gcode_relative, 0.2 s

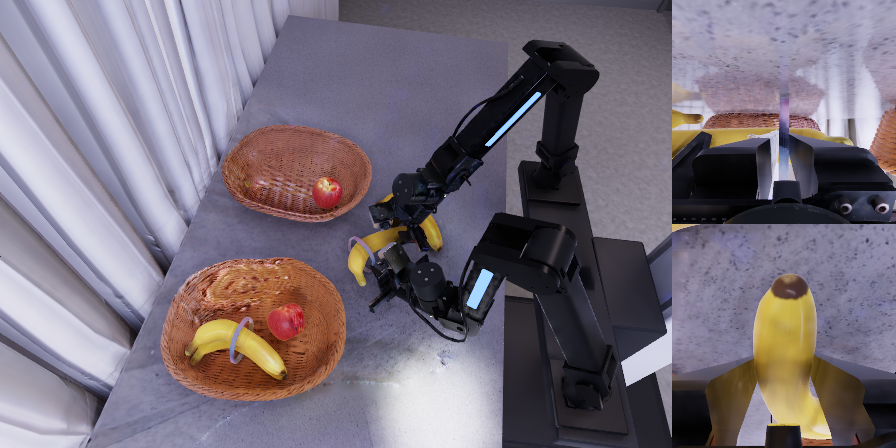R 353 -57 50, 39 14 -91, -37 93 -1, 37. L 386 26 46, 70 -58 -42, 64 77 0, 9. Camera 407 532 958, 7 -55 -83, -99 -13 0

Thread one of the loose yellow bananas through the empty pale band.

T1 G91 G1 X12.7 Y4.4 Z-2.4 A-0.5 B-0.2 C7.2 S0.0
T2 G91 G1 X0.0 Y-0.1 Z0.7 A0.0 B0.0 C0.0 S0.0
